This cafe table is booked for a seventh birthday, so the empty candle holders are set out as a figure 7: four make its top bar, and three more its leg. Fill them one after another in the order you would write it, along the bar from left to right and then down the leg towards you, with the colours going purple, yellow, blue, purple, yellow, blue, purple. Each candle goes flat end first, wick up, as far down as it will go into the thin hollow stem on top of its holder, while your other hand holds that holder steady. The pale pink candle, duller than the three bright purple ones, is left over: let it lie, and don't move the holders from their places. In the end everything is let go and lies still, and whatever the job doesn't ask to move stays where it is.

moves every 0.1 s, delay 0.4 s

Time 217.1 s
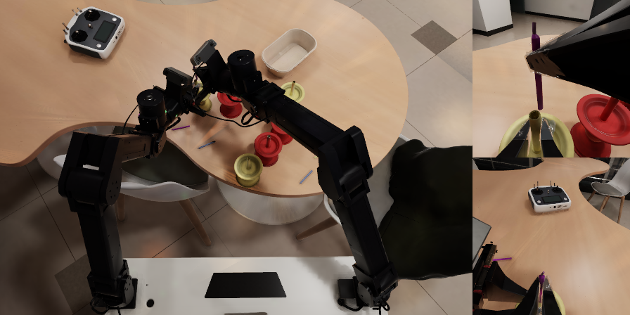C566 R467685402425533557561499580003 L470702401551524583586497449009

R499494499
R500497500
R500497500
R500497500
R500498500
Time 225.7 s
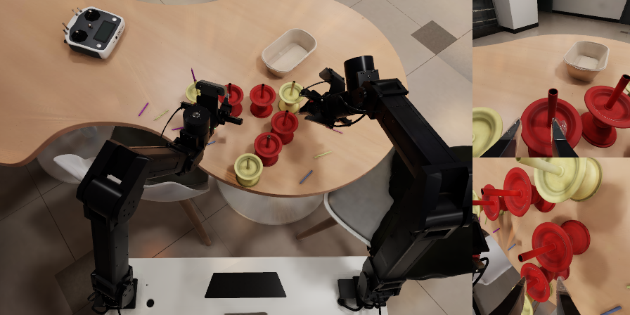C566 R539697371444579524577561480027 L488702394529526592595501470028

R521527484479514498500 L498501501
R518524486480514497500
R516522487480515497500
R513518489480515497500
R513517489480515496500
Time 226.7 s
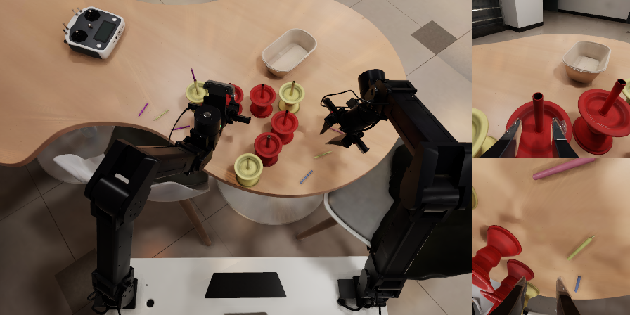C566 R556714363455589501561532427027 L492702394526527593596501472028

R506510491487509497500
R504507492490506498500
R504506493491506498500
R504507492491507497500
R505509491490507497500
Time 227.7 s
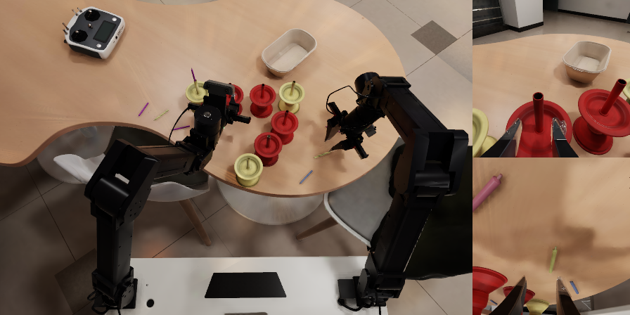C566 R561721361461591487540504409027 L492702394526527593596501472028

R501502494497500499500
R501501494497500500500
R500501494
R500501496
R500501498
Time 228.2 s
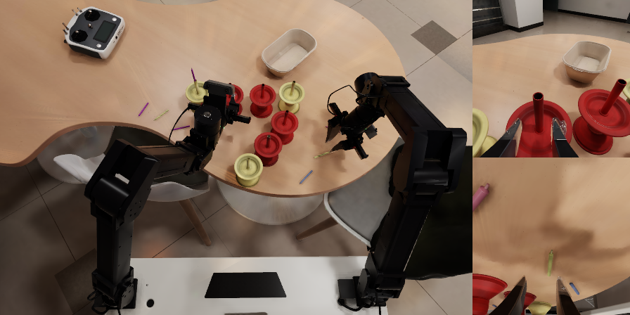C566 R561722361462591486538501407027 L492702394526527593596501472028

hold
hold
R500504499 L501501502
R500508499 L501502504
R499511501 L501504506
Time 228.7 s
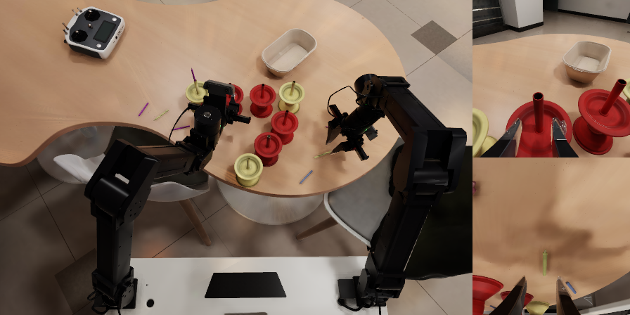C566 R561722359462591484538499407027 L492702394526527593596501472028

R499511502 L501504507
R499510502 L502503506
R499508502501500499492 L503502505500501500495
R500508503501500499492 L503502504500501500495
R500508502501500500495 L503503504
R499507502 L502502503
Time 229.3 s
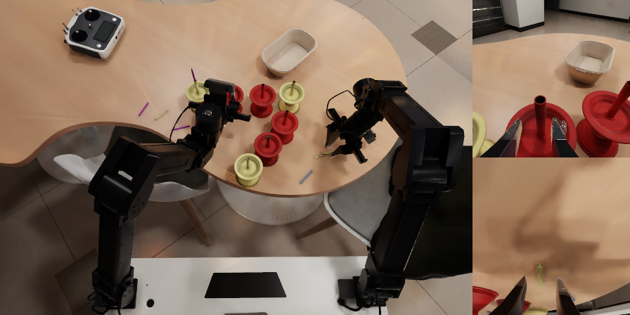C566 R561726358462591483538498407027 L492704396526527593596501473028

R499507502 L502501501
R500506501500500499480 L502500500500501500477
R500506501501500499480 L502500500500502500477
R501506498499499498491 L502501499500501500489
R502506496 L502500499500501500491
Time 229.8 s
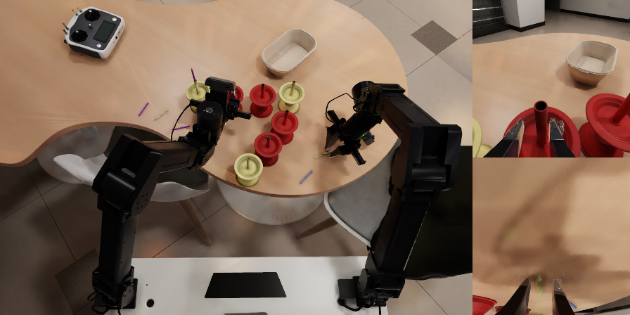C566 R561728358462591483537498407020 L492705399525527593596501474024

R502506496498499498500 L501500500500501500491
R502506496498500498500 L500500500500500500491
R501506496
R501506496
R502506496
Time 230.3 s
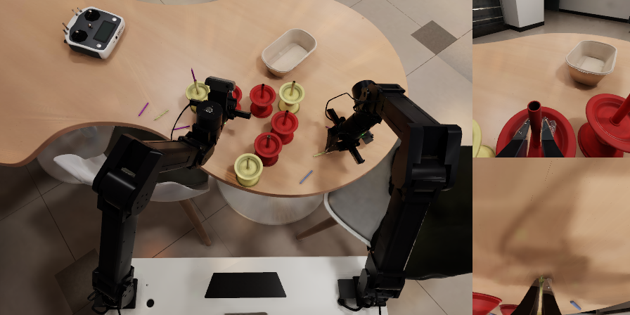C566 R561728360460591485537501407003 L492705399526527593596500473010

R502506496
R502506496
R501506496
R502506496
R502506496
R501505496
R501506496
R502506496
R502505497
R502506496
R497495499501495500498
R492483502504490502498
R486472505508486504498
R482463510512485507497
R479458512514484509498
R477457513515483509498
R476458513515482509498
R476459513516482509497
R477462512516483509498
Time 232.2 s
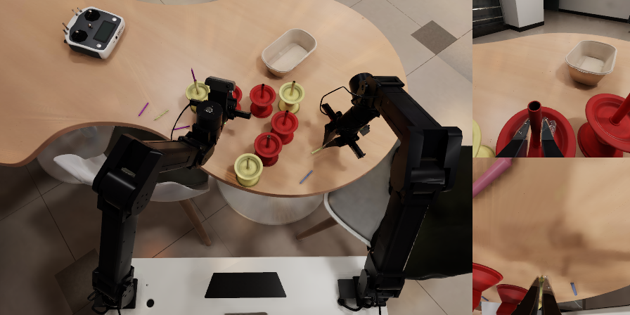C566 R558722361460590485549507413003 L492705399526527593596500473010

R477464512517483509498
R477465512517483508497
R477466512517483508497
R476468512517483508498
R476471512517483508498
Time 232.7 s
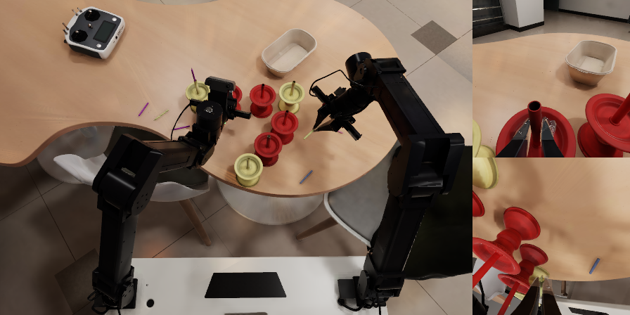C566 R547705367451587492568532434003 L492705399526527593596500473010

R476475512518483508498
R477476512518483508497
R476476514519483507498
R475477515519483507498
R474478515519483507497
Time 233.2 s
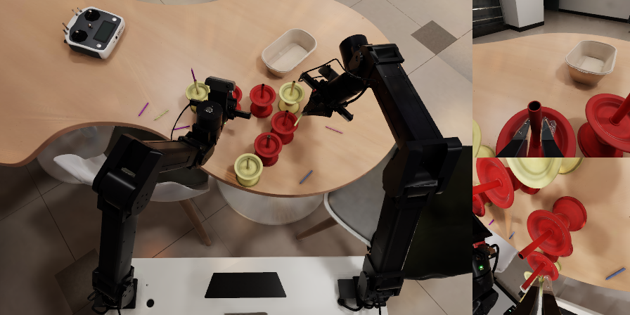C566 R538693372444583499577552462003 L492705399526527593596500473010

R474479515519484507497
R474480515520484507497
R473481515521484507497
R472482516521484507497
R472482516521484507498
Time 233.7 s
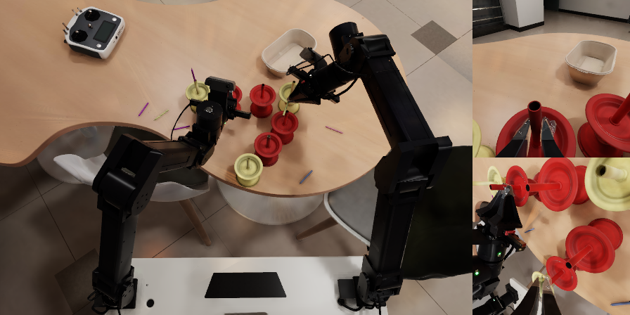C566 R528686378437577504577563495003 L492705399526527593596500473010

R472483516521484506498
R472485515521485506497
R472486514522485506497
R472486515522485506498
R474487515523485506497
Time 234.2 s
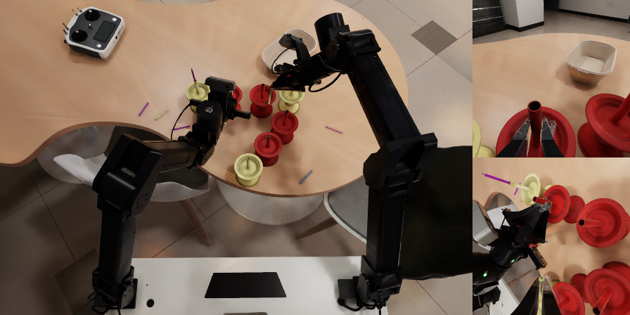C566 R517682385430571508570566529003 L492705399526527593596500473010

R475489513523485506498
R476490512523485506498
R477489512524485506497
R479490510524485506497
R481490510524486506497
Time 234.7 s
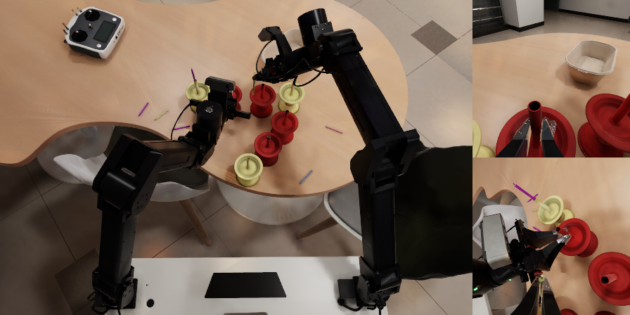C566 R506681391424564512557557559003 L492705399526527593596500473010

R483492508524486506498
R484494507524486505498
R486495506524486505497
R486494505523487505498
R490492502517491504498
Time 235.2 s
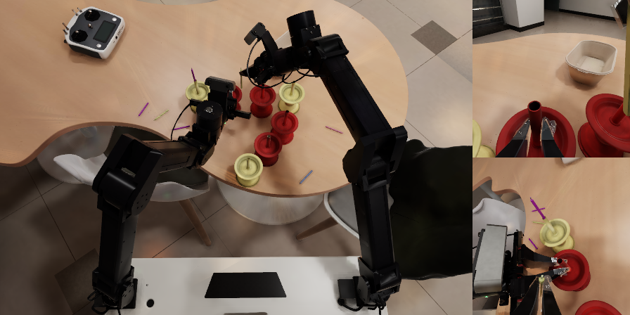C566 R497682395418555514540538583003 L492705399526527593596500473010

R491492502514492504497
R491492502514492504498
R491492502515492504497
R491493502513493503498
R492494500509495503498
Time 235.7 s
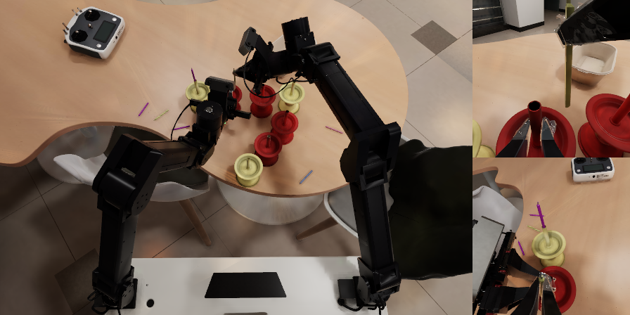C566 R493684398414549515526517595003 L492705399526527593596500473010

R495494499506496503497
R496492499504497503497
R496488499504497504497
R497488499504497504497
R497489499504498503498
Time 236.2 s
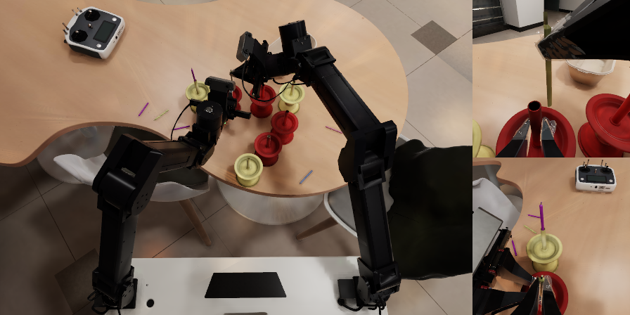C566 R491687399412546515519504598003 L492705399526527593596500473010

R497489499503498503498
R497488500503498503497
R498488499503498503498
R499492499
R499496500
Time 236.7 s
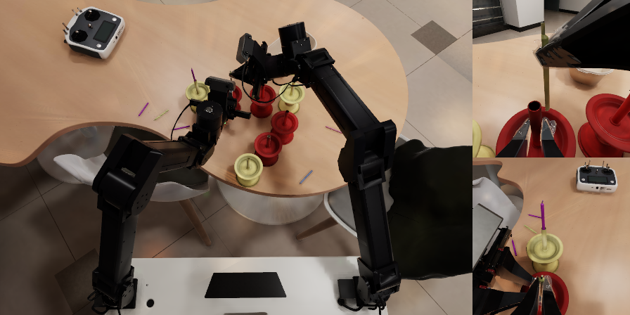C566 R491687399412545515518503598003 L492705399526527593596500473010

R500497500
R500497500
hold
hold
hold
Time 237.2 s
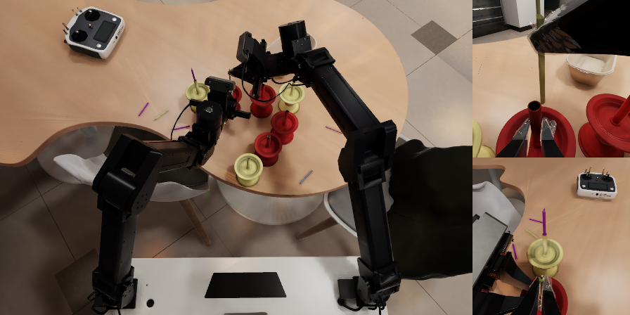C566 R490685399411542514517502599003 L492705399526527593596500473010

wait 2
R498500501
R495501501
R495503501
R496506500
R499508501
R500508502
R500508502
R500508501
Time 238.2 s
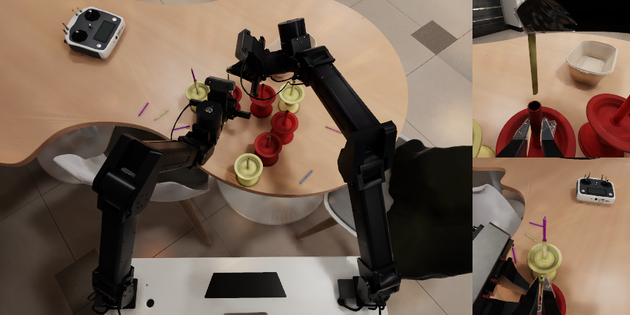C566 R489683399410541515516500599003 L492705399526527593596500473010

R500507501
R500505501
R500503501
hold
hold
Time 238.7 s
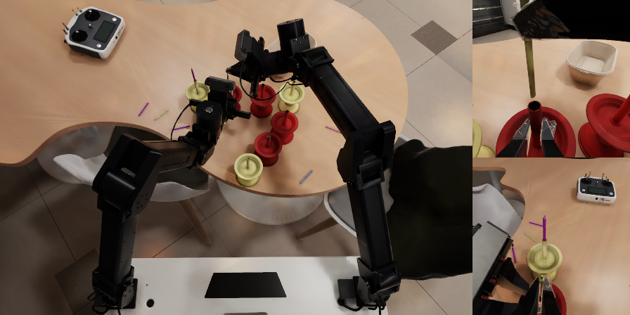C566 R489683399410541514516500599003 L492705399526527593596500473011

hold
R500501499
R500502499
R500504499
R500503500
R500504500
R500504500
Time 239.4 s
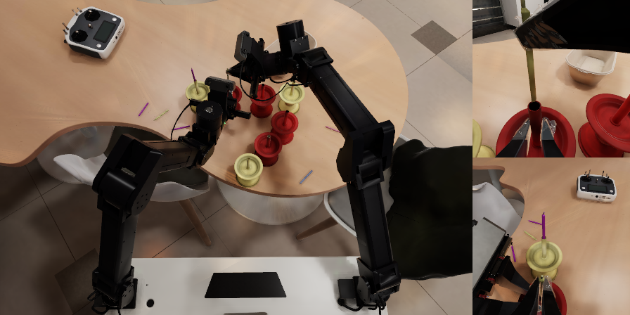C566 R489685399410542514516501599003 L492705399526527593596500473011

hold
hold
R500497500
R500497500
R500497500
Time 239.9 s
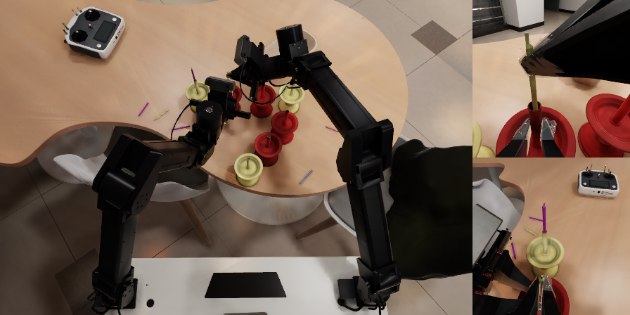C566 R489688399411543514516502599003 L492705399526527593596500473011

R500497500
R500497500
R500498500
R500498499
hold
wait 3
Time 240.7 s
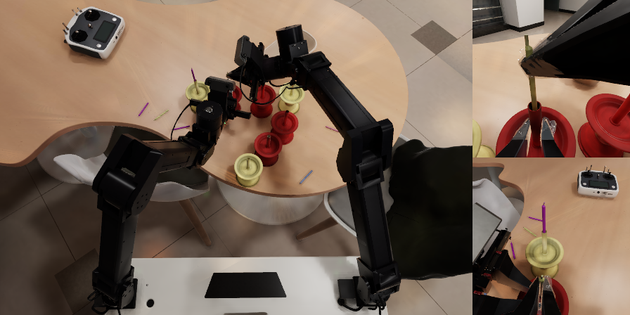C566 R489688399411542514516501599003 L492705399526527593596500473011

R500504500
R500508500
R500510500
R500509500
R500508500
R500508500
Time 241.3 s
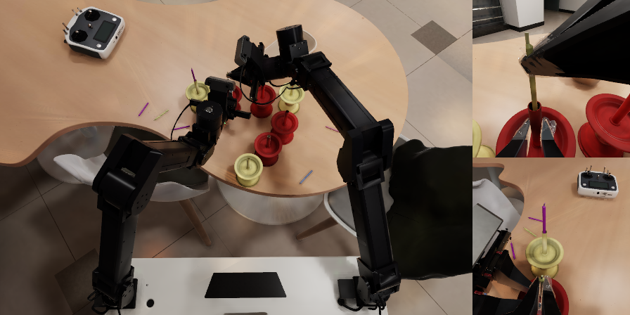C566 R489688399410542514516501599003 L492705399526527593596500473011

R500508500
R500506500
R500505500
R500505500
R500504500500500500517
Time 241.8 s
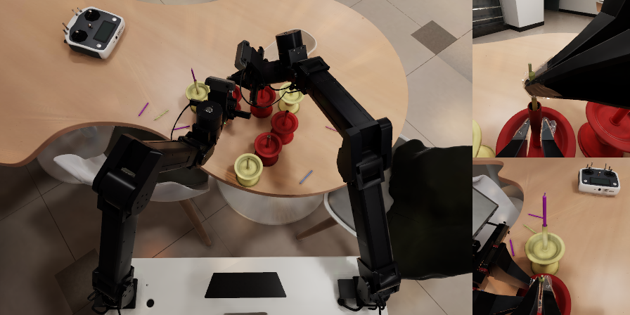C566 R489692399410542515517501599003 L492705399526527593596500473011

R500504500500500500517
R500503500499500500513
hold
hold
hold
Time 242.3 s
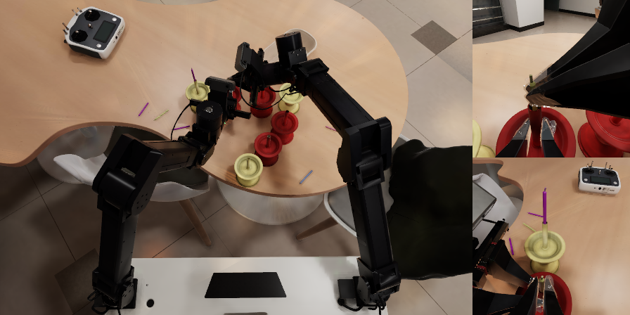C566 R489693398410542515517501599011 L492705399526527593596500473011

hold
hold
hold
hold
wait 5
R510495494503500496500
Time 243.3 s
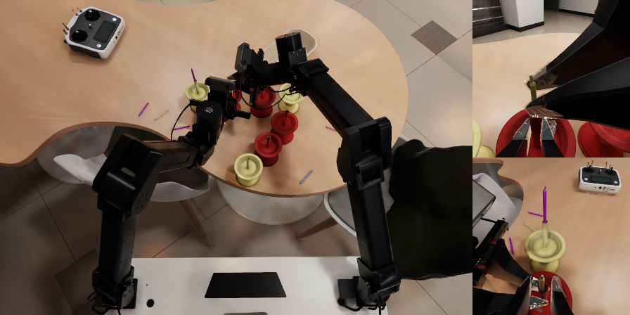C566 R489694398410542514517501599018 L492705399526527593596500473011

R520491488505501492500
R528487482508502488500
R530485479510502486500
R521492485508502489500
R520498482507501488500 L500500500500500500519
R524500477508501486500 L500500500500500500519
R521498481508501488500 L500500500500500500515
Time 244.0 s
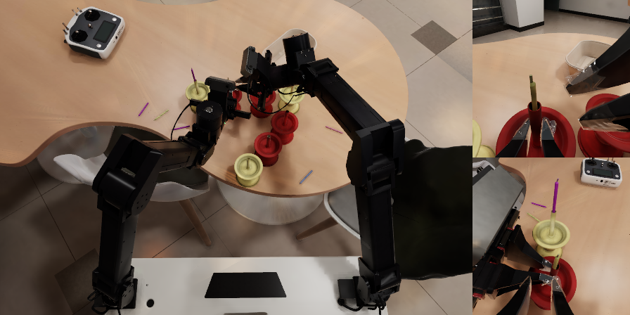C566 R496691393415549517517495598018 L492705399526527593596500473011

R521498481509501488509
R524505477509501485509
R521504480507501487505
R521504479508500487500 L499499494499501499500
R523509475507499485500 L499497487498501499500
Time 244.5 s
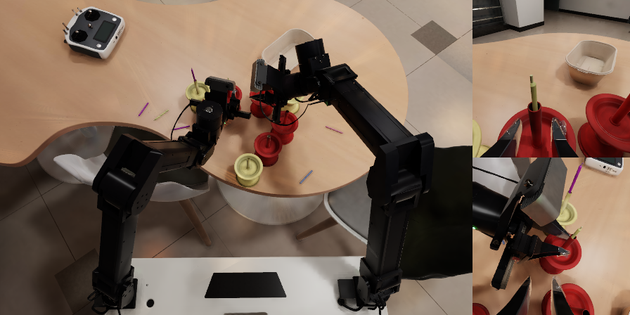C566 R506689384424561523515481597020 L492705399526527593596500473027

R521508478507499486500 L499495486
R521510478507498485500 L504492487498501499500
R523514475507498484500 L508492486496502499500
R521513477506498485500 L507493488496502499500
R521513478506497485500 L511494490496503499500
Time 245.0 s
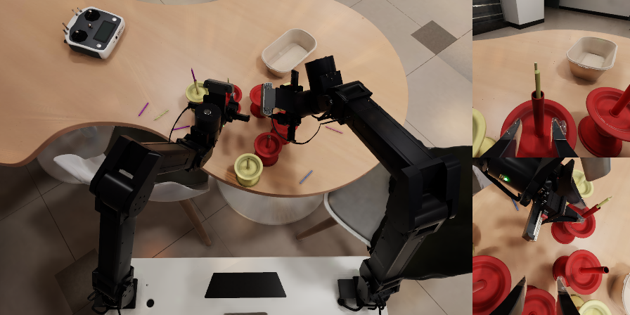C566 R516692373437572530509468594027 L491705396526528592596500473027

R522517476506496483500 L515495491496503499500
R518515479505497485500 L516495493496504499500
R517517479505496484500 L521493498498505499500
R518520477505495481500 L527493501498507499500
R513514485504497486500 L520496501498505499500
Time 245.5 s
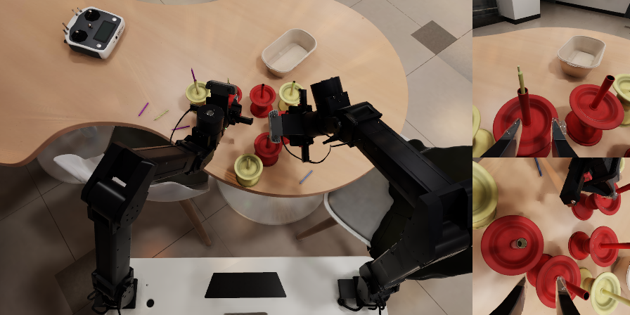C566 R526698362452580534496459591027 L495702391529532590596498470027

R511514488504496485500 L522504502499506500500
R512517485505495482500 L526505506500507501500
R512522482504493478500 L528506506503508502500
R511520486503493477500 L527507503506508503500
R510518489502492477500 L516506501505505502500
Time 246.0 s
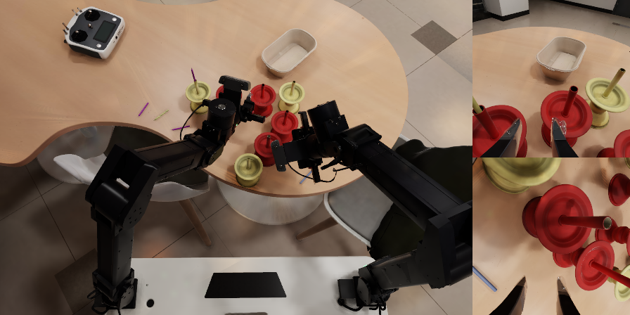C566 R532705352468587537480456587027 L504699391535534587593496464027

R510518489501492477500 L508500500503502500500
R511517489500492476500 L503495501
R511515489500492476500 L502496501
R510510493500495484500 L502497500
R510507494499496486500 L502498500
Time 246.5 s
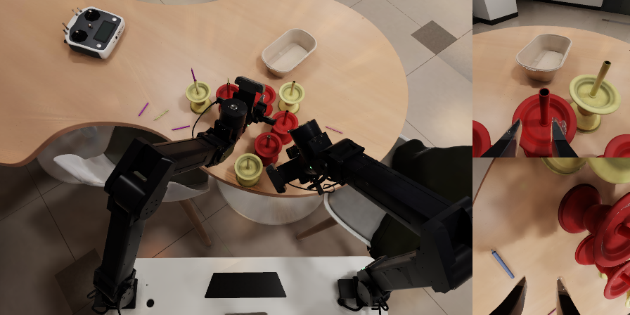C566 R535712346487591539459459582027 L513704393541533585590500456027

R510507494499495485500 L502498500
R509508492499495484500
R508504495500497489500
R508504496500497490500
R508504496500496489500
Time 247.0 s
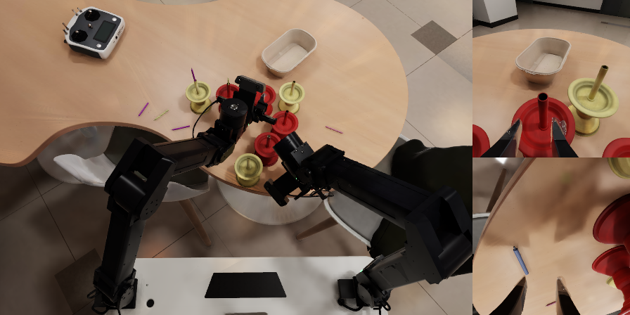C566 R538719342509592538439474575027 L513702394542531585590500456027

R509506495500495487500
R509506494500495486500
R509504496500497490500
R507501498500499494500
R507500499500500496500
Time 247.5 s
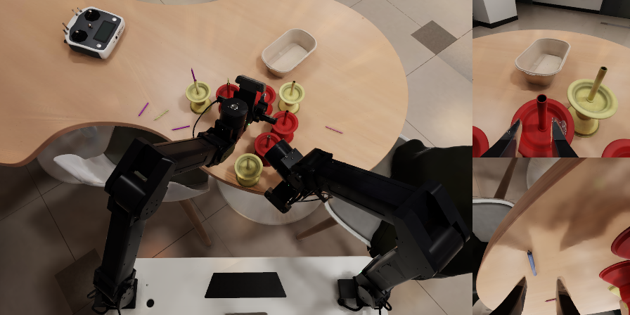C566 R539721340518591539432483571027 L513702394542531585590500456027

R507500499500500496500
R506500500501500496500
R506500500501500496500
R505500499500500497500
R503500499
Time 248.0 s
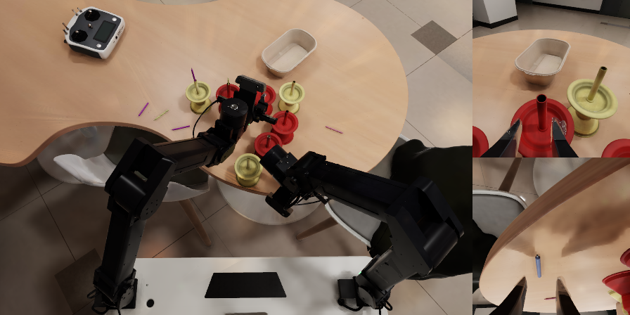C566 R540722338524589539428489568027 L513702394542531585590500456027

hold
hold
hold
hold
R500504501 L501502502
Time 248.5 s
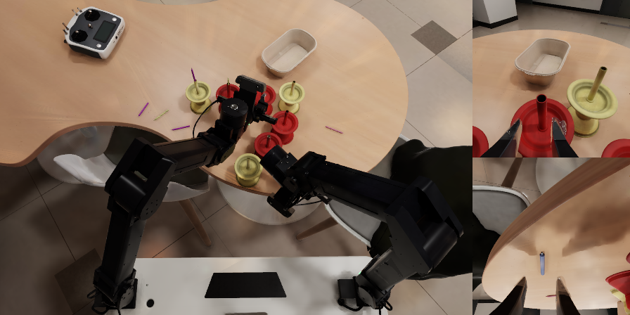C566 R542722338526588539427491568027 L513702394542531585590500456027

R501508501 L503503504
R501511502 L504504506
R500510503 L504504507
R499508504 L503504506
R499507503501500501493 L502505505499501501495
R499507502501500501493 L502505505499501501495
